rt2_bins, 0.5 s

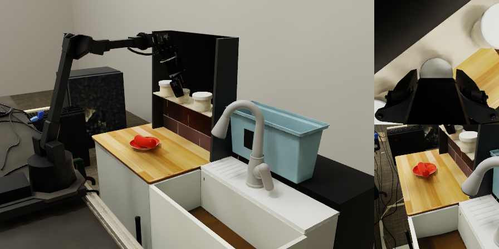R 414 62 171, 26 -22 -94, -61 -79 2, 56. Camera -154 -830 427, 52 79 -33, 83 -56 -1

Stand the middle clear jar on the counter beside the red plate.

0 131 126 127 126 128 132 255
